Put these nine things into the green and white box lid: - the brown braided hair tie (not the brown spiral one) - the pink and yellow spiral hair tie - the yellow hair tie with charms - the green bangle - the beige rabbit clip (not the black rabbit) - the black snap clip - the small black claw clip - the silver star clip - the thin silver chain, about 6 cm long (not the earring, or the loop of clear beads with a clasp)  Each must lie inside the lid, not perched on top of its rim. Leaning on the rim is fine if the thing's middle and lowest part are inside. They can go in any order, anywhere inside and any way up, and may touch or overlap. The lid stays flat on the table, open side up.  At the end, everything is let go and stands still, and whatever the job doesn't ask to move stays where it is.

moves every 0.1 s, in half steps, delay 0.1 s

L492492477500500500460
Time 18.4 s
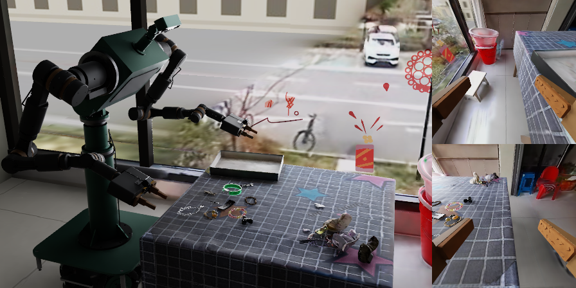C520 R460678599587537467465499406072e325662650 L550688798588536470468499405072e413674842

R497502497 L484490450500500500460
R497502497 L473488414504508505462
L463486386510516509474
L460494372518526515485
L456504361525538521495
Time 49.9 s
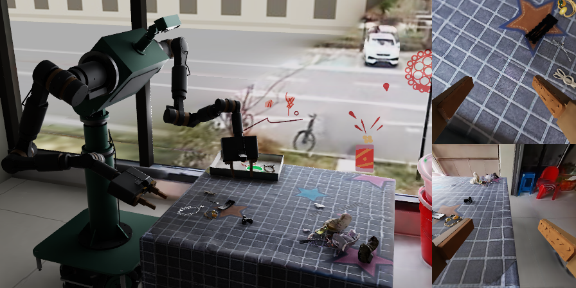C520 R460678600587537467465499406072e325662650 L528694682508585447401499485066e470659771

L441518402493520498500
L454522419497514499500
L469514439498508501500
L479512459e491476474
L489508481e488488483
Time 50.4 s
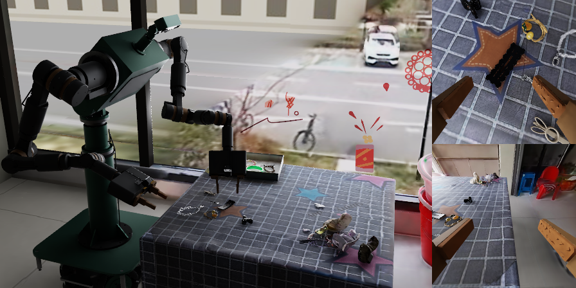C520 R460678600587537467465499406072e325662650 L514699660500582443400500499066e469653763

L496500495
hold
hold
L501512491499508498500
L501526480501516497500
L503530480502518499500
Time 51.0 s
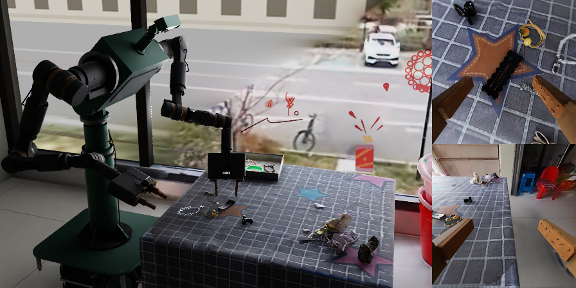C520 R460678600587537467465499406072e325662650 L513701656498582442400500504066e469650761

L504528482502518499500
L503520486500508500500
L503514490
L499512492
L498508494
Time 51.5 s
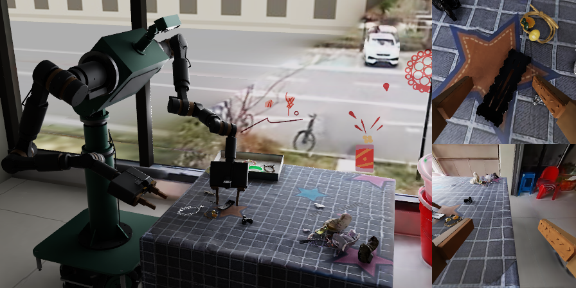C520 R460678600587537467465499406072e325662650 L514707652493582443401501513066e477644759

L501506496499500498460
L499508498500500500460
L500500500
L500500500500500500511
L499506498500500500523
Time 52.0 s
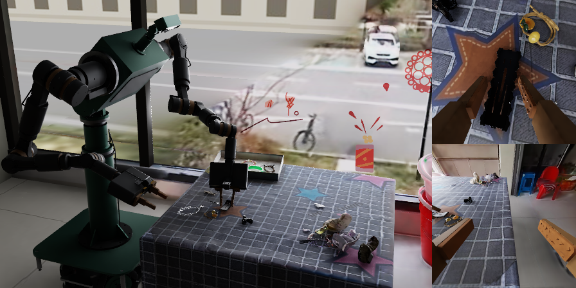C520 R460678600587537467465499406072e325662650 L513707651493582443401501513036e477643758

L498504501500500500517
L501500502500500500505
hold
hold
L500498500500500500509
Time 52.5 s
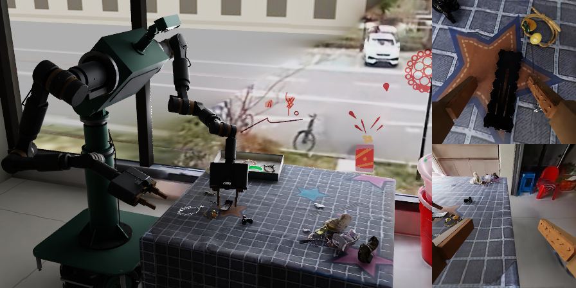C520 R460678600587537467465499406072e325662650 L514707651493582443401501513056e477643758

L500498500500502500509
hold
hold
L499498498
hold
L500498500500500500460
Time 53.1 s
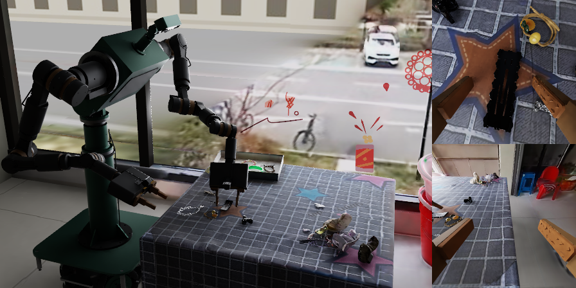C520 R460678600587537467465499406072e325662650 L514707651493582443401501514066e477643758

L500500500500500500460
L500500500500500500460
L502500499500500500461
L500500500500500500472
L500500500500500500480
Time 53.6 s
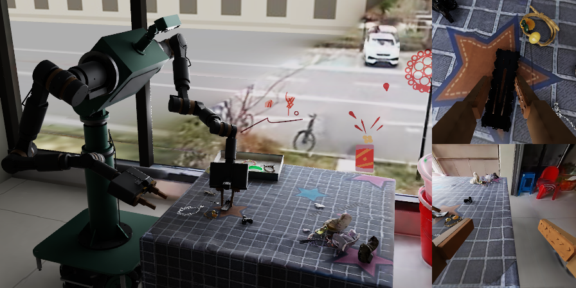C520 R460678600587537467465499406072e325662650 L513707651493582443401501514027e477643758

L500500500500500500480
L500500500500500500480
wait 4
L501476502
L501452502
L502434523
L504426547
L508450582497494499490
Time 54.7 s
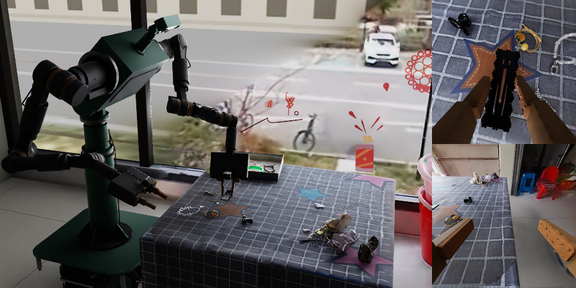C520 R460678600587537467465499406072e325662650 L514696655492582443401501514027e475646760

L510480616500492500490
L509494626501492502490
L510500633500490500490e452562556
L511502630500488500490e454554555
L511498630498488501490
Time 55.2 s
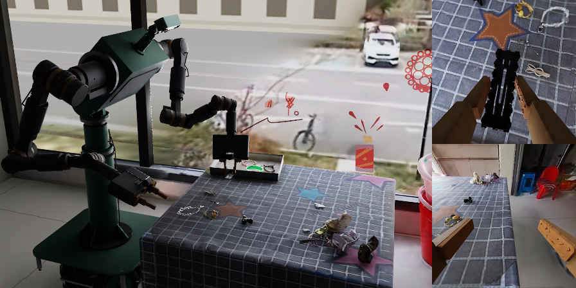C520 R460678600587537467465499406072e325662650 L517690687497582443400501506027e465663773

L512500634500490500490
L512500634500488500490
L511498630500488500490
L512498634500490500490
L513496631500492500490
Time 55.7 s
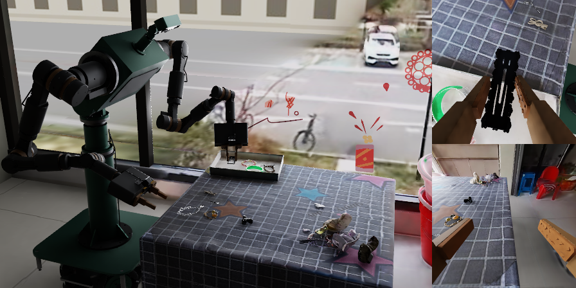C520 R460678600587537467465499406072e325662650 L520689723503582443400501496027e458673789

L512498634500492500490
L514514616500494500490
L511526602e496520578
L507548566e484518567
L505568537
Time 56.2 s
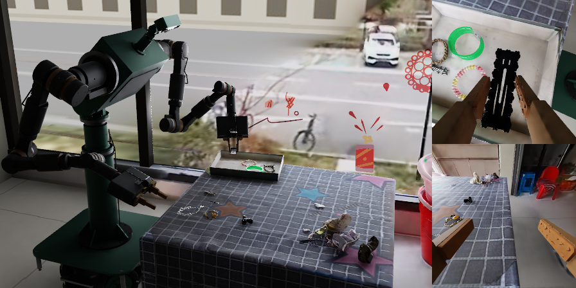C520 R460678600587537467465499406072e325662650 L523693753506582442400501491027e457678805

L498560518
L496542508
L499522503500498500514
L498512501500498500514
L498506501500500500510
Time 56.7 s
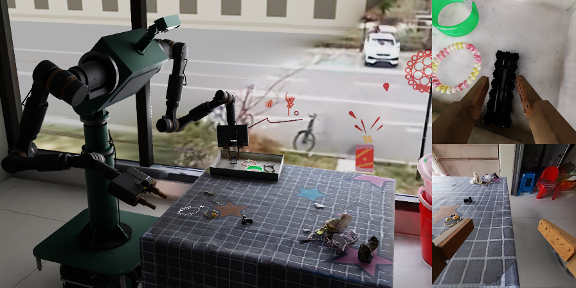C520 R460678600587537467465499406072e325662650 L524704756506582443400501491035e452680812

hold
hold
hold
L499476498
L499454496
L496440472
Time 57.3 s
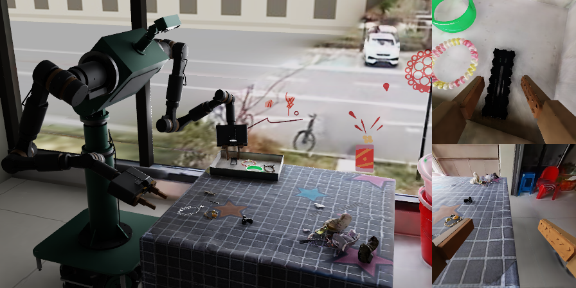C520 R460678600587537467465499406072e325662650 L523702757505582443400500491040e452680810

L490432448
L481456413496504499480
L475484388496508499480
L469498379496508501488
L467502374494510500500e492490460
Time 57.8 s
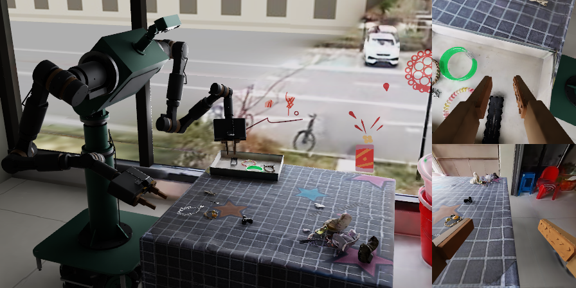C520 R460678600587537467465499406072e325662650 L519691736504581441400501494022e455677798

L463504375492512501500e498488465
L466504376492510501500
L466504376494510502500
L467504378494512502500
L467502374492512501500
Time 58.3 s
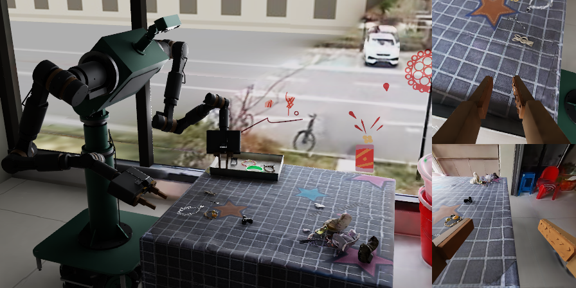C520 R460678600587537467465499406072e325662650 L510693702498577436400500504021e454672786

L468502376492512501500
L468504376494510500500
L468504376494510500500
L467510380494510502500e527462452
L472512380496508499500e531456451
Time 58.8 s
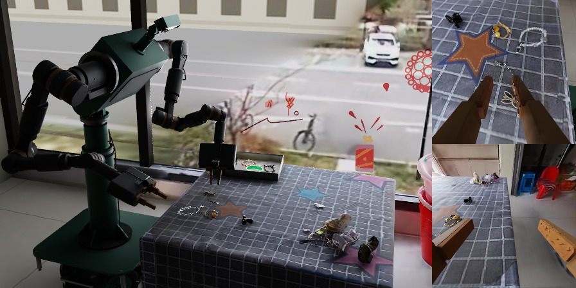C520 R460678600587537467465499406072e325662650 L501695668491572432401500513021e457664772

L477518402
L481514418498504501500
L487510439
L491508458
L495504481
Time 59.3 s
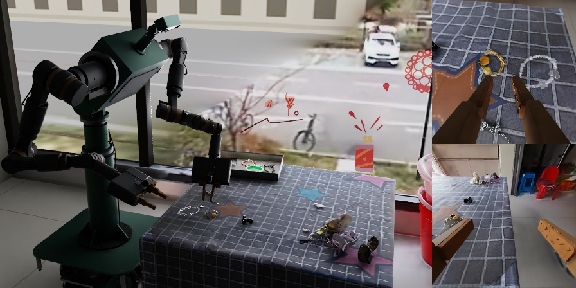C520 R460678600587537467465499406072e325662650 L496699646488571431402500518021e463654762

L499500496
hold
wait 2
L501514491
L502528482
L501528478500498500500
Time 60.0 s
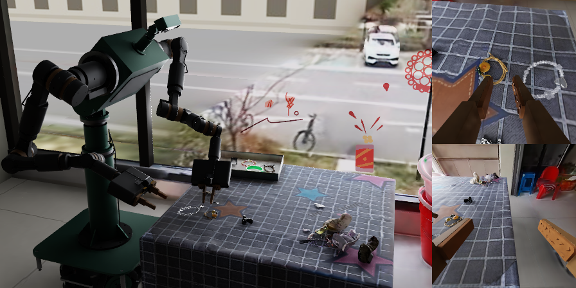C520 R460678600587537467465499406072e325662650 L496701643488571430402500517021e464651760

L500526477
L498518482
L499512485
L499506492
hold
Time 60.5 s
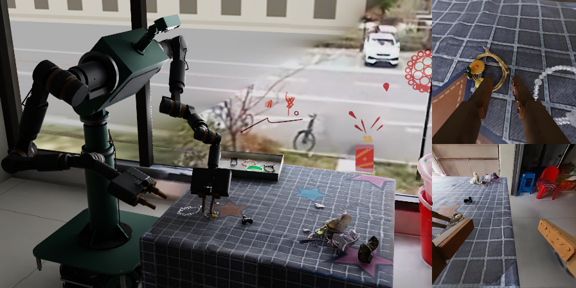C520 R460678600587537467465499406072e325662650 L495706637489570430401501517021e468646756

hold
hold
L499502498
L497504497501500497500
L500500500500500500500
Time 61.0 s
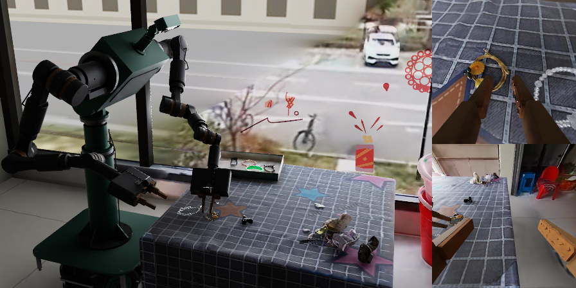C520 R460678600587537467465499406072e325662650 L496706637489570430401501517021e468646756

L500500500500500500500
hold
hold
L500500500500500500485
L500502500500500500485
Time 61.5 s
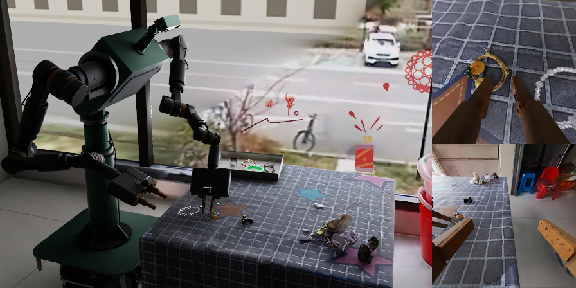C520 R460678600587537467465499406072e325662650 L496706637489570430401501516017e468645756

L500502500500500500493
hold
hold
hold
hold
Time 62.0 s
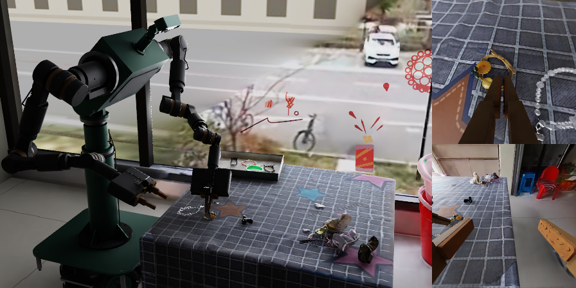C520 R460678600587537467465499406072e325662650 L496706636489570430401502516002e468645756

L500500500500500500518
L500500500500500500518
L500500500500500500511
hold
hold
